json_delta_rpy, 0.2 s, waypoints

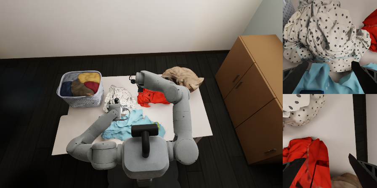R 607 -3 202, 43 6 -90, 90 -13 42, 82. L 431 172 167, 58 0 -82, 1 -100 0, 82. Camera -197 24 1309, 54 -3 -84, -5 -100 0

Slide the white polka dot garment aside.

{"right": {"position": {"x": -6.0, "y": 28.9, "z": -9.3}, "rotation": {"roll": -0.9, "pitch": -0.4, "yaw": 1.5}}, "left": {"position": {"x": -0.1, "y": 0.0, "z": -0.2}}}
